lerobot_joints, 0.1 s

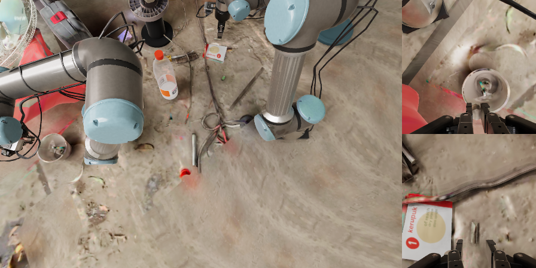R joints 109 -66 105 -129 -90 117, 497 -92 53, 0 0 -100, 99 -13 0, 35. L joints 184 -117 135 -109 -101 22, -101 687 178, 19 4 -98, -93 31 -17, 16. Camera -304 29 991, 26 -1 -97, -1 -100 1
{"right_j1.pos": 109.2, "right_j2.pos": -66.2, "right_j3.pos": 105.4, "right_j4.pos": -129.0, "right_j5.pos": -89.9, "right_j6.pos": 117.2, "right_grip.pos": 40, "left_j1.pos": 183.9, "left_j2.pos": -116.8, "left_j3.pos": 135.1, "left_j4.pos": -109.4, "left_j5.pos": -101.3, "left_j6.pos": 22.2, "left_grip.pos": 18}

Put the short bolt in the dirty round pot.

{"right_j1.pos": 109.2, "right_j2.pos": -66.2, "right_j3.pos": 105.4, "right_j4.pos": -129.0, "right_j5.pos": -89.9, "right_j6.pos": 117.2, "right_grip.pos": 40, "left_j1.pos": 190.3, "left_j2.pos": -110.9, "left_j3.pos": 144.7, "left_j4.pos": -130.6, "left_j5.pos": -104.0, "left_j6.pos": 17.2, "left_grip.pos": 0}
